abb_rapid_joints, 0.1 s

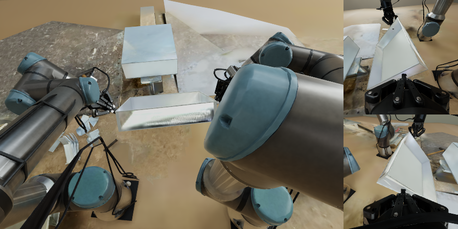R joints 68 -97 120 -85 -62 37, 361 -127 189, -21 59 -78, 92 39 5, 0. L joints 98 -112 135 -109 -128 -79, 290 267 198, 3 -62 -78, -100 1 -5, 0. Camera -111 -8 766, 58 7 -81, 8 -100 -3
T_ROB_R: MoveAbsJ [67.8,-97.1,119.9,-84.8,-62.3,36.9], vmax, fine, tool0;
T_ROB_R: g_MoveTo 0.0;
T_ROB_L: MoveAbsJ [98.0,-112.2,135.0,-109.1,-128.4,-78.8], vmax, fine, tool0;
T_ROB_L: g_MoveTo 0.0;

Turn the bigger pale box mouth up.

T_ROB_R: MoveAbsJ [67.2,-98.0,121.8,-83.4,-63.7,37.1], vmax, fine, tool0;
T_ROB_R: g_MoveTo 0.1;
T_ROB_L: MoveAbsJ [97.8,-113.4,136.8,-106.9,-129.2,-79.0], vmax, fine, tool0;
T_ROB_L: g_MoveTo 0.5;
